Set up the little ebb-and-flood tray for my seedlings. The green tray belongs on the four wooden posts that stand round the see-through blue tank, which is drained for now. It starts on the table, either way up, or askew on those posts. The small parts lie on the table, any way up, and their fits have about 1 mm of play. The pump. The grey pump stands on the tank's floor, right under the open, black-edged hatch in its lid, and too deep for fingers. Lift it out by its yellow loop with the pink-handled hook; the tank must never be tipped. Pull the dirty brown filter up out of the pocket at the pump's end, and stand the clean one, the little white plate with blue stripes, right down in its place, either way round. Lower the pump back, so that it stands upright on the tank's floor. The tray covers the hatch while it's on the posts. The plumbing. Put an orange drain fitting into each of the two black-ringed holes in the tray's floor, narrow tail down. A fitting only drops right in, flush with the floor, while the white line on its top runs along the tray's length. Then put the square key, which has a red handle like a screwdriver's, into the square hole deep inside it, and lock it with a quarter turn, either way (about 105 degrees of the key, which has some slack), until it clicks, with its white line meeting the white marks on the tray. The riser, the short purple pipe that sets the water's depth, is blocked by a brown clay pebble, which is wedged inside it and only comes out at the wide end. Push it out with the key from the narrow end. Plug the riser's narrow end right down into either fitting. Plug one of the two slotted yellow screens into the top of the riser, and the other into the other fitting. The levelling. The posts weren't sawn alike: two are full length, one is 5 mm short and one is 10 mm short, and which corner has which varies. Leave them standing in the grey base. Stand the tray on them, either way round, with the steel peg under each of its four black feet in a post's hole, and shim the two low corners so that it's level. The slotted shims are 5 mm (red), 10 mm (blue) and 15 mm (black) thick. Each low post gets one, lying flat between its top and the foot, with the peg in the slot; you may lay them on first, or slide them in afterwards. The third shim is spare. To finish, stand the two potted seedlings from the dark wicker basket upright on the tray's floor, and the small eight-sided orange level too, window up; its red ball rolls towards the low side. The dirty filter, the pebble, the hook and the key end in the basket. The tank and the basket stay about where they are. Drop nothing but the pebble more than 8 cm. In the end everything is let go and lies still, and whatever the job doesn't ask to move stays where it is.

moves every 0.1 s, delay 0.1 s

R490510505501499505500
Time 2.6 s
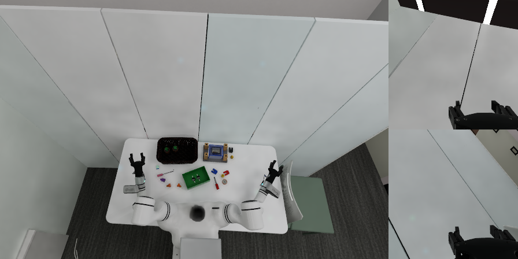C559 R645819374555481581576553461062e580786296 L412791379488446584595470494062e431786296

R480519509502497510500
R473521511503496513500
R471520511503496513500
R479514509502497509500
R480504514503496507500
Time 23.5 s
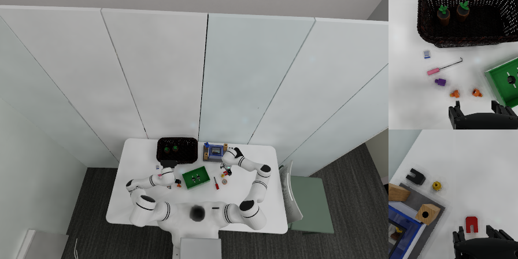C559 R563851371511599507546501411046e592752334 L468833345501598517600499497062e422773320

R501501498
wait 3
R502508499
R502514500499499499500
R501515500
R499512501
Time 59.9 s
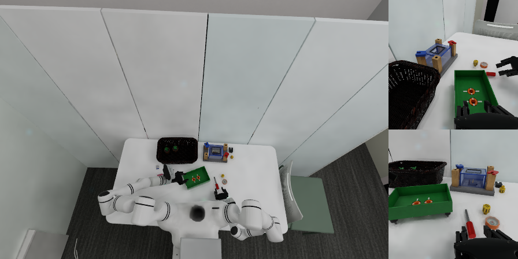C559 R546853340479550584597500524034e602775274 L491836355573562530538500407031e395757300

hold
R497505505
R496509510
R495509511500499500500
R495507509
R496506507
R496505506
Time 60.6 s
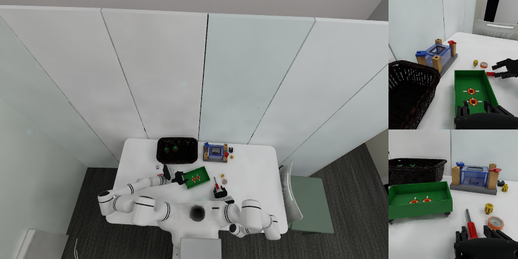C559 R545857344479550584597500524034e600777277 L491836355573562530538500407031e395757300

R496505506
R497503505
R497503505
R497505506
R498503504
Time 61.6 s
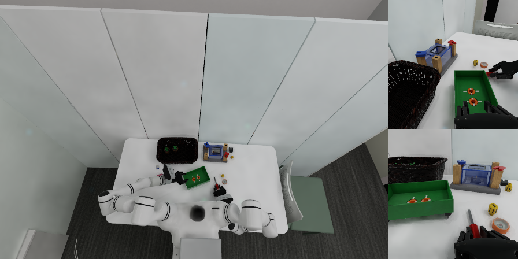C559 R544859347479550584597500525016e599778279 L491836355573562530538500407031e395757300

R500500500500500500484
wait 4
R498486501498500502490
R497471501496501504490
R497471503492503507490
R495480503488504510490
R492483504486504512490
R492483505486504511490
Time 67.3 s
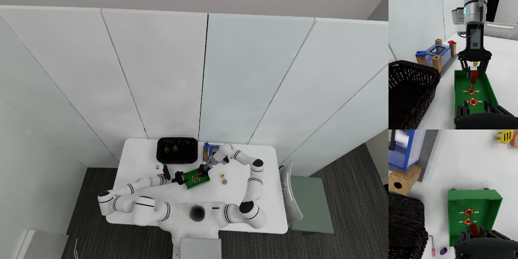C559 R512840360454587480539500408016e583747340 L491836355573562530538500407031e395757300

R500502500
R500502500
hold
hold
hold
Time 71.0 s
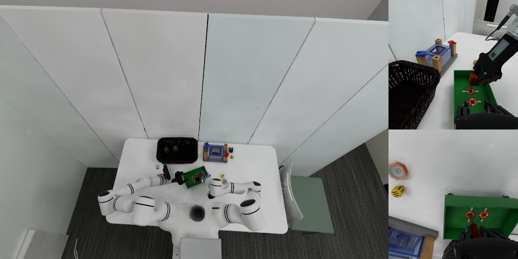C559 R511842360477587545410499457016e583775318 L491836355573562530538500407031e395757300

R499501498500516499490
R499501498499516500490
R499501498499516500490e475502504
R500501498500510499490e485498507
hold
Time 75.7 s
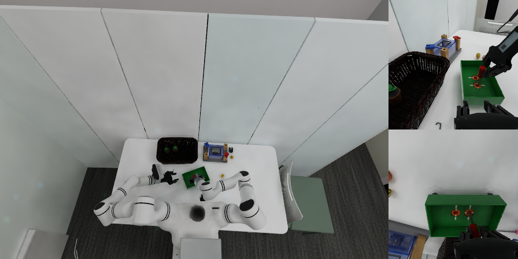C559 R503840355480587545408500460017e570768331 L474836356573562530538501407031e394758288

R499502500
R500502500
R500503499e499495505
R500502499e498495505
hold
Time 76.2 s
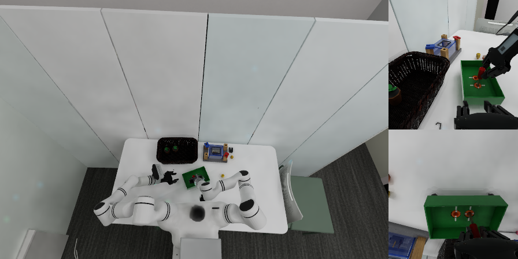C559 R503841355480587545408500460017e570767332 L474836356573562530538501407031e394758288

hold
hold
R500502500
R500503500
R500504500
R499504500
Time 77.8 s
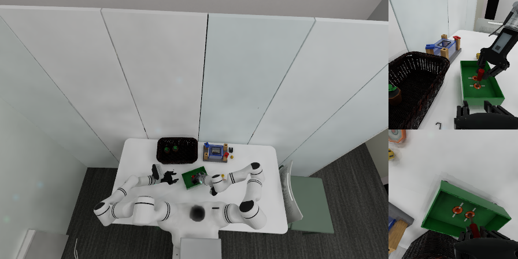C559 R502842356461586532437500422017e583752338 L474836356573562530538501407031e394758288

R503501500499485499490
R503501500499485499490
R503502500499485499490
R503502500500485500490
R503501500500485500490
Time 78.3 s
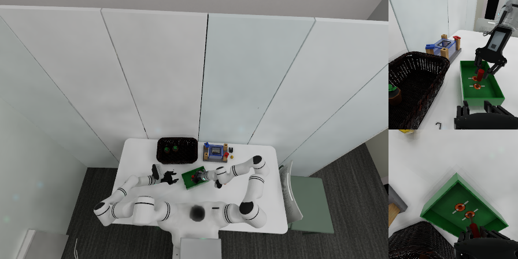C559 R502842356453586519463500407017e583738343 L474836356573562530538501407031e394758288

R503501499499485499490
R502501500499485499490
R502501500500485499490
R501501500500484499490
R501502499500483499490
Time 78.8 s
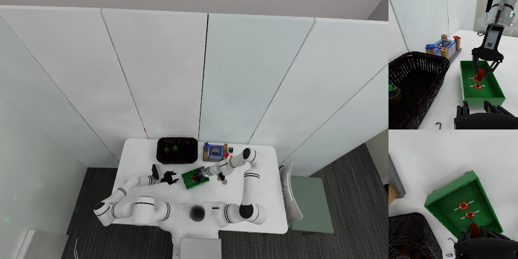C559 R502842356450586505489499401016e570724347 L474836356573562530538501407031e394758288

R500502499501483499490
R500502498501483499490
R500502498500483499490
R500502498500483499490
R501502498500483500490
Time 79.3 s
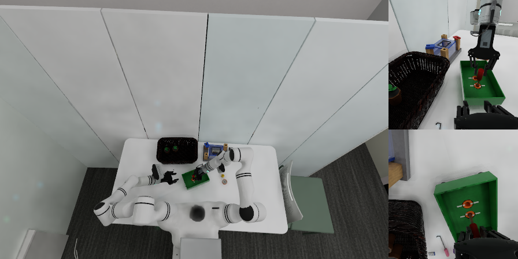C559 R502842356451587490518499402016e555721347 L474836356573562530538501407031e394758288

R501502497500483500490
R500503497500483500490
R500502496500483500490
R500502496499484500490
R500503496499484499490
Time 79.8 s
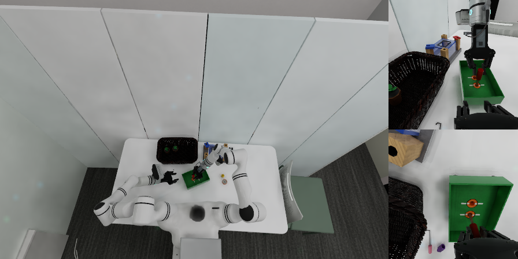C559 R503842357456587477546500411017e549727346 L474836356573562530538501407031e394758288

R500503495499490499490
R500503494499497500490
R502502496499505500490
R502502496499510500490
R502502498500512499490
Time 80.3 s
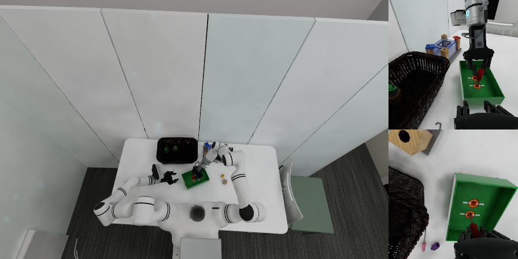C559 R502842357457587474551500414016e548730346 L474836356573562530538501407031e394758288

R502501498500512499490
R503496498500506499490
R503490498
R500483501
R500479502
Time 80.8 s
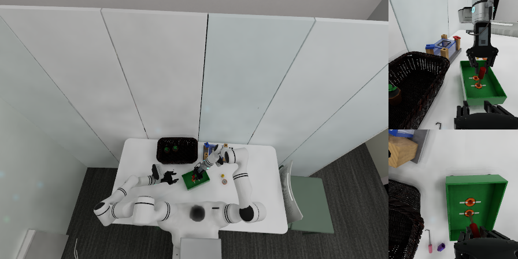C559 R503839356455587479541499409017e550723346 L474836356573562530538501407031e394758288

R499486501
R500495501
hold
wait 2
R510489499 L498497500501501506507
R520478499501498500490 L496495500502501511507
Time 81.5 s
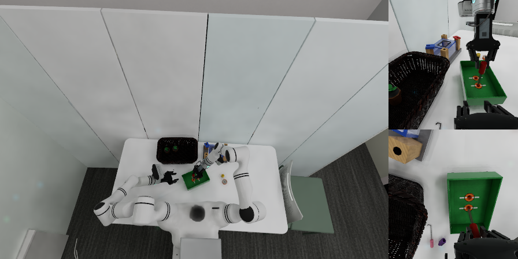C559 R503834356455587479541499409017e551717346 L474836355572563530538500407032e393757289

R524472502503498499490 L492493504504503514500
R528478502505494498490 L489493505504503515500
R532485502507491497490 L490491506505504515500e493471524
R530490503507492497490 L492491507506505514500e498490508
R531495502507491496490 L493494503505504515500
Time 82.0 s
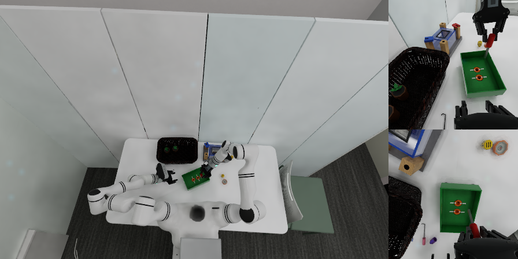C559 R517825354460590480550503414017e557705344 L471833355557576531535511407038e389743300

R535499501508489495490 L493496500503504515500
R529501500506491496490 L494497499502504512500
R527506501505491497490 L494497501501503512500
R531511500506490496490 L496496501501503513500
R532513498505492496490 L497496502502504512500
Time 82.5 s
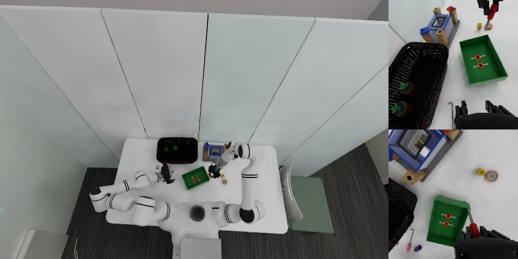C559 R532826354470594485566509425017e562701343 L467832355539587531526522406038e391746303

R526519499503495498490 L497498502501504512500
R524526500502497499490 L496499501500503513500
R524529497501498499490 L497498502501504512500
R514518497 L496500502500505515500
R505507498 L494502501499505518500
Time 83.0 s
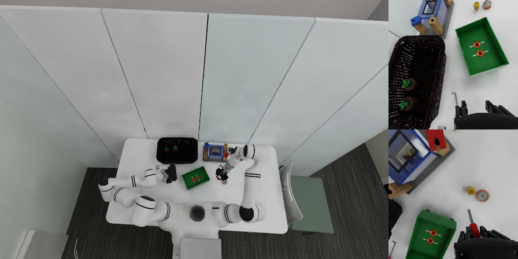C559 R545836353475596487572510431017e569706345 L464832355520593530515527405038e398749316

L497502503499506518500
L495505503499506518500
L496507501498506517500
L496509501497505517500
L496511501496505518500e543503527
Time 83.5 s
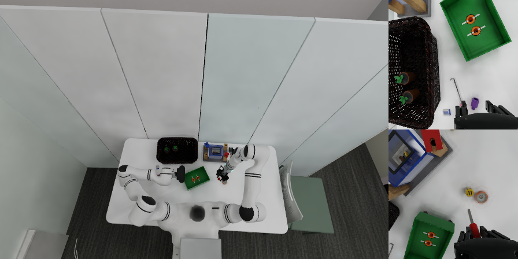C559 R546837352475596487572510431017e569708345 L459835356490596527498527404038e415753334

L497513500495506518500e544504522
L498514500494506517500
L496516499494505517500
L497516499494504515500
L499514499494504512500
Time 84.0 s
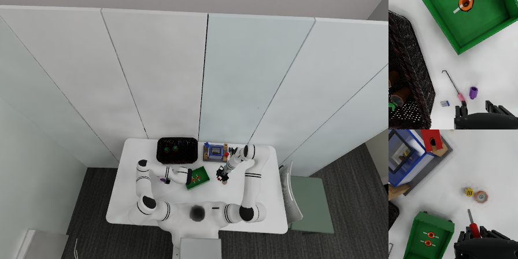C559 R546837352475596487572509431017e569708345 L455843356461590521483515403038e436756341

L499511499496503510500
L501506499498502505500
L502505499498502504500
L499506501498502505500
L500506500498502505500
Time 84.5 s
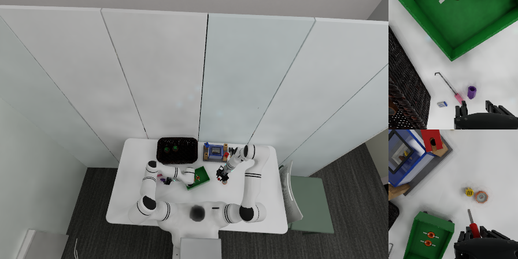C559 R546837352475596487572509431017e569708345 L453847356449584517478506403038e447759341

L500506500498501504500
L500505500498501504500
L500505500498501504500
L501505500498502504500
L501503500
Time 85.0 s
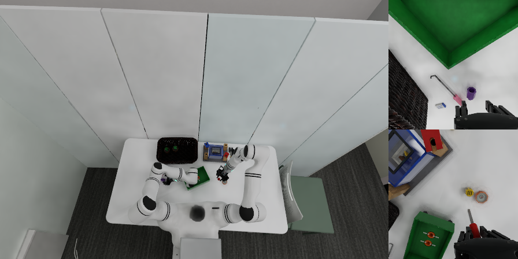C559 R546837352475596487572509431017e569708345 L452850355442580515476501403038e453761340

L502501500
Le503496503
Le503496503
L501500502
L500500502
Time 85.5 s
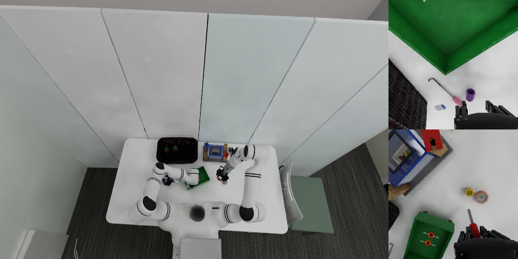C559 R546837352475596487572509431017e570708345 L452851355441580515475500403038e455761340

hold
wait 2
Re513501499
Re528504498
R504500501e535508496
R503500502e537511494
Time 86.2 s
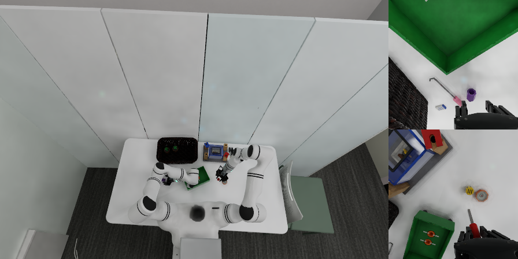C559 R545837352475596486572509431017e575709344 L452851355441580515475500403038e455761340

R499499503e539515493
R498498506501503501490e535515493
R495497508502504502490
R496497511503504502490
R494496512503505502490
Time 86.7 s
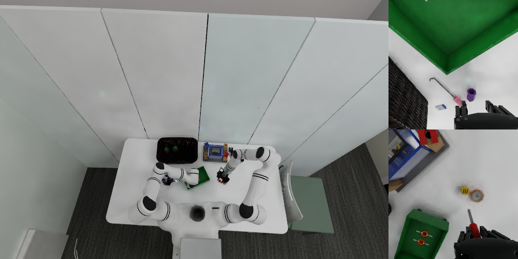C559 R547838349477596484575506434017e584713343 L452851355441580515475500403038e455761340

R492496513502505502490
R492496512502505502490e514506496
R495497509502503502490e512504497
R500499505
R498498505
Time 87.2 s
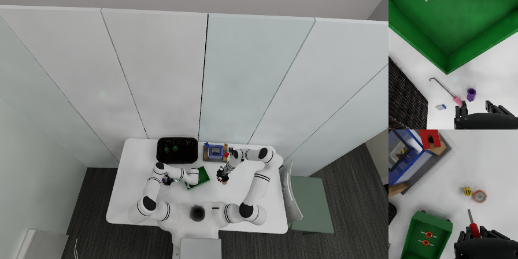C559 R546837351475596486573509432017e587714342 L452851355441580515475500403038e455761340

R497498504
R499500502
hold
hold
hold
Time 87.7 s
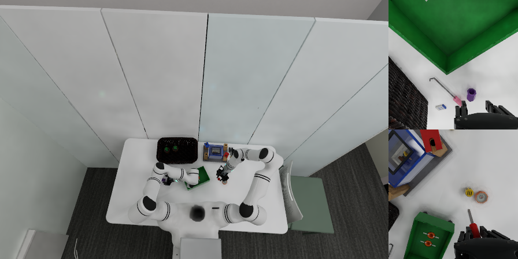C559 R546837352475596487572509431017e588714342 L452851355441580515475500403038e455761340

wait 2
L498507501
L496514501
L497514499
L498512498
L498510499
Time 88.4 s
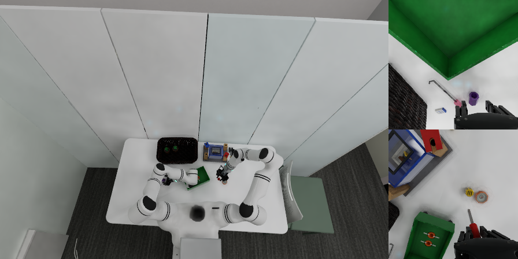C559 R546837352475596487572509431017e588714342 L451855356441579516475500403038e455762339

L498509499
L499507499
L499506499499499500500
L500505499
L501505498
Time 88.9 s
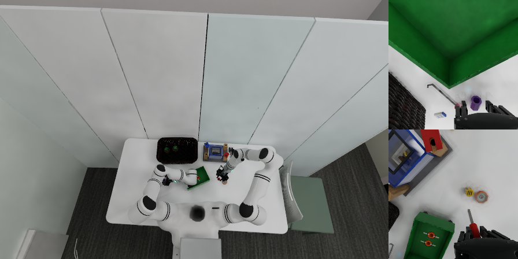C559 R546837352475596487572509431017e588714342 L449858357441579515476500403038e455763338

L501506498e503498501
L499506498e502498502
L501502500500501499462
L501501500500501500462
L500500500500500500475
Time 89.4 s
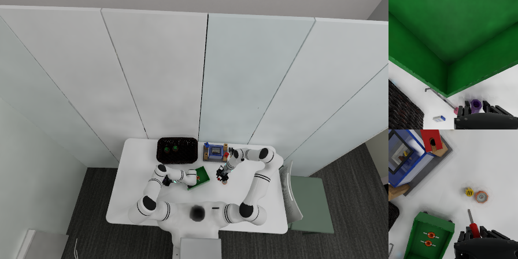C559 R546837352475596487572509431017e588714342 L449860356441580515476500403023e456763338

L501500499500500500481
L501500499500500500481
L501500499500500500481
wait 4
R496492504504493503490 L502486502502498498490
R493485509507486506490 L503472503503495496490
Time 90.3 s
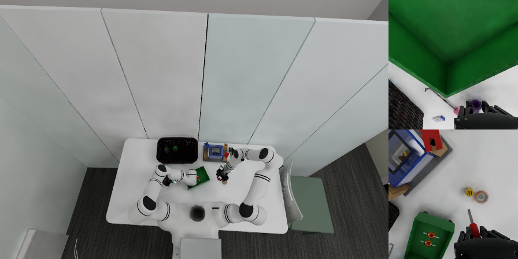C559 R545836352474596487573510433017e588714341 L450860356442580515476500403020e455763338

R492482513508485507490 L501472509507491493490
R494483512508486506490 L502480512510488491490
R494483511508486506490 L503485511509487490490
R493483511508485507490 L503486510509487490490
R494484511509486506490 L503486510509486490490
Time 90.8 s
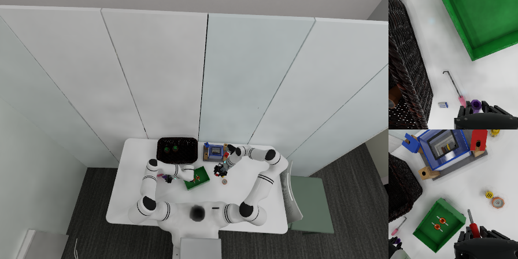C559 R540828358466594492587528459017e593712338 L454849359453587516495516401020e446756343

R495486511509487506490 L504487509508486490490
R493486511509486506490 L503487509508486489490
R494487512509486506490 L503487509508486489490
R493488512510486505490 L503488509507486489490
R494489511510487505490 L505489509506486489490
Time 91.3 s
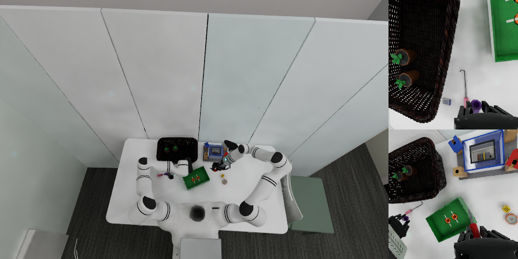C559 R536820364457590498590543490017e599712335 L458842364468593519525527407020e435753343

R493489511511486505490 L504489509505485489490
R494491511510487505490 L505489508505485489490
R493492511511487505490 L505489507505485489490
R493493510511487505490 L505490508504485489490
R493495510511487504490 L505491508503485488490
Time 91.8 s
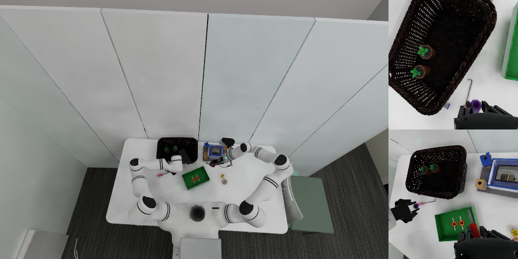C559 R532815370449586504584549523016e602715333 L463836368483596521554527420020e426751341

R493496511512487504490 L505491507503485488490
R491497510512487504490 L505492507502485488490
R492498510512488504490 L505492507502485488490
R492499511512488504490 L505492507501485488490
R492501511512488504490 L506493507500485488490
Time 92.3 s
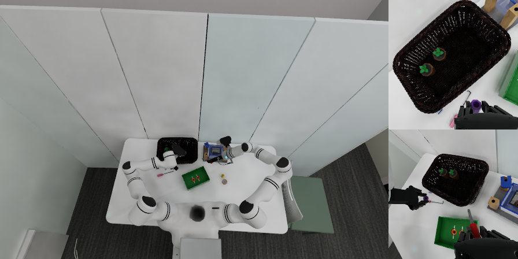C559 R527813376442581509571545554016e605720332 L467831373499597522578515440020e419752337

R491502510513488504490 L506494507500485488490
R491503508513488503490 L506494507499485488490
R491503510513489503490 L506494507499485488490
R491503511514489503490 L506495508498485488490e495510489
R491505510514489503490 L506496506497485488490
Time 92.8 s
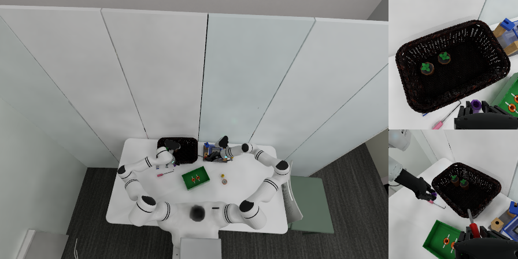C559 R523813381435575515554531578016e606728331 L471826377515596523593495463020e414754333

R491506510514489503490 L507497505497485487490
R491506510514490503490 L508497506496485487490
R491506509514490503490 L507498507496485488490
R491506510514490503490 L508498507496486487490
R490507509514490502490 L508498506495486487490
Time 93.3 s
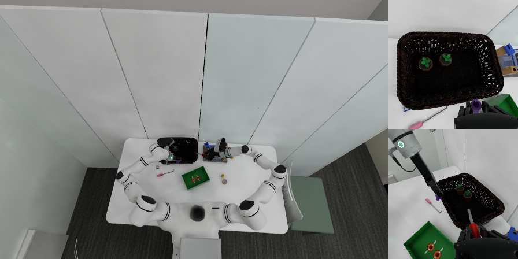C559 R519815387429567521535508593016e606738330 L475824382529593523596472490020e413758328

R493505504507494501490 L508498507494485487490
R497502499 L509498506494486487490
L508499506494487487490
L508500507493487487490
L509500507492487487490
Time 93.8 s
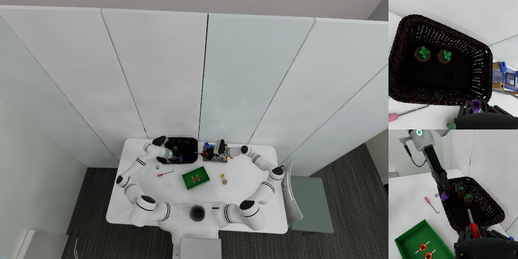C559 R517817389427565522529500596016e604744329 L479822386544587523586452518020e413762325

L509499507492487487490
L509499507492487487490
L509500507491488487490
L509501507490488487490
L509500508490488487490
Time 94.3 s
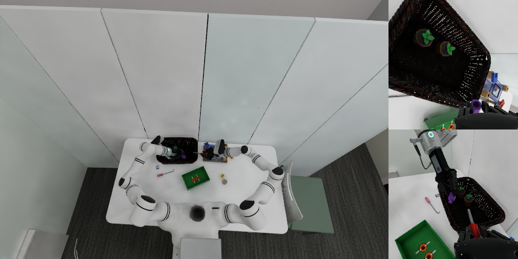C559 R517817389427565521528500596016e604744329 L483822389558579521566440545020e416765324

L511499508490489487490
L510500508490490488490
L510500508489490488490
L510499509489490487490
L508499505494494492490
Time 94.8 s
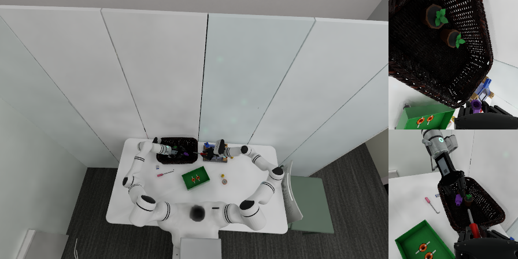C559 R517817389427565521528500596016e604744329 L488823394570569519541440568020e420767326

L507500504495495494490
L506500505493494492490
L505500505493494492490
L505498503496497496490
L504499502496498496490
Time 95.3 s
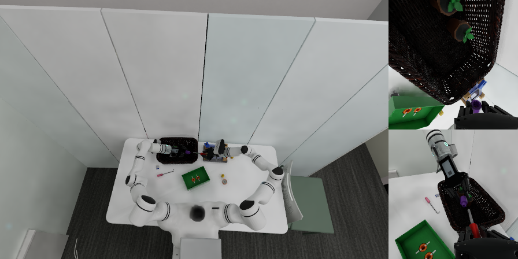C559 R517817389427565521528500596016e604744329 L490823396576563519526444579020e423767328

L504500503495497495490
L505501504495496494490
L506499505495496494490
L504500503496497496490
L503498501
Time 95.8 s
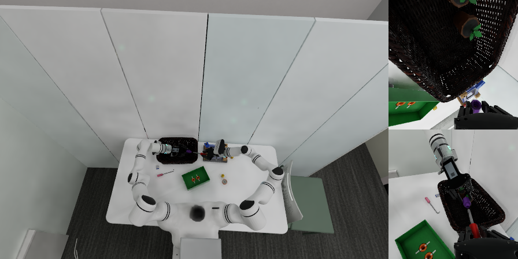C559 R517817389427565521528500596016e604744329 L492823398579558518517450585020e425766330

hold
hold
hold
hold
R499501502
R498501504500500501490
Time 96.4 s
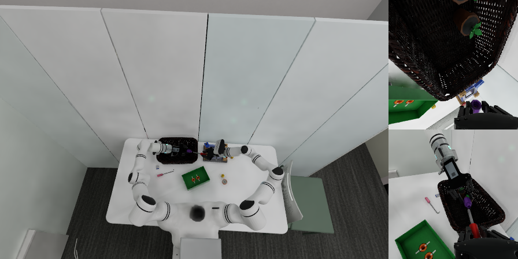C559 R517817389427565522528500596016e604744329 L493823398580557519516450585020e426766331

R498501502
R498501499
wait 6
R498500500
R496500500
R496500500
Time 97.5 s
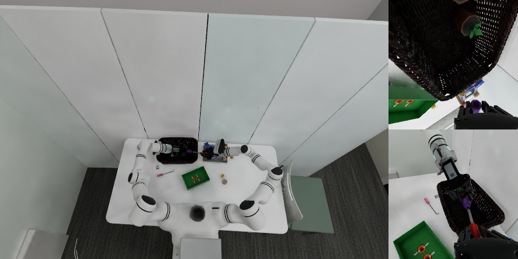C559 R516817390426564522528501596016e603745330 L493823398580557519516450585020e426766331

R496501501
R496501501
R496501501
R497501502
R497501502
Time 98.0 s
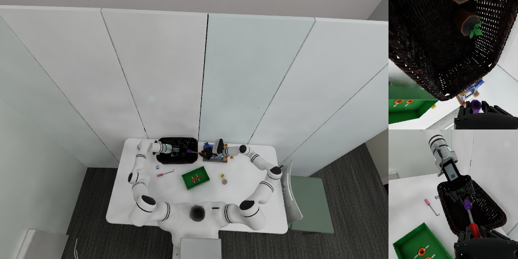C559 R515817390426564521528501596016e602745330 L493823398580557519516450585020e426766331

R497500501
R496500501
R498500501
hold
hold
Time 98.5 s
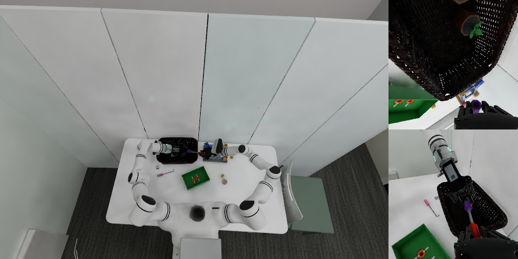C559 R513817391426564521528501596016e601745331 L493822398580557518516450585020e426766331

hold
R497501501
R493502502
R491501502
R491501502
R491501502
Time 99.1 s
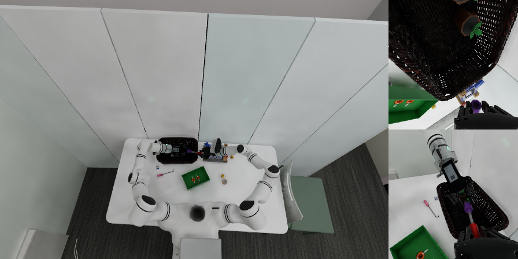C559 R511818391426564522528501596016e600745332 L493823398580557518516450585020e426766331

R491501502
R492501503
R492501503
R502500499
R512498496
